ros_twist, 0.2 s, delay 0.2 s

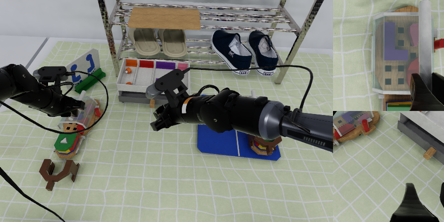R 346 36 141, 51 50 -70, 70 -71 1, 31. L 367 302 90, 40 -13 -91, -5 -99 12, 15. Camera -20 18 579, 64 1 -77, 5 -100 2

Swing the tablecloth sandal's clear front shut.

right_twist: {linear: {x: 0.000, y: 0.001, z: 0.002}, angular: {x: 0.00, y: 0.00, z: 0.00}}
right_gripper: {position: 0.032}
left_twist: {linear: {x: -0.001, y: -0.025, z: -0.025}, angular: {x: 0.17, y: 0.09, z: 0.00}}
left_gripper: {position: 0.015}
